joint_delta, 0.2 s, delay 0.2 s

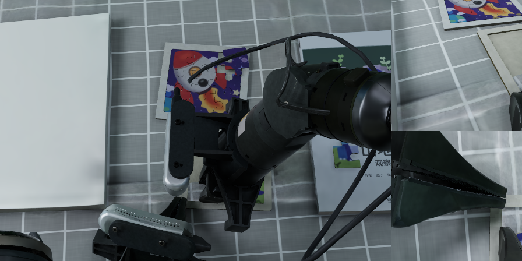R joints 44 113 -61 31 34 -70, 236 14 17, -1 37 -93, 100 -2 -2, 14. L joints -84 116 -25 -70 -66 4, 210 50 14, 88 -23 -42, -26 -97 -1, 0. Camera -25 19 711, 43 2 -90, 1 -100 -2

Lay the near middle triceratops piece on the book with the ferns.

R502499504495496508489
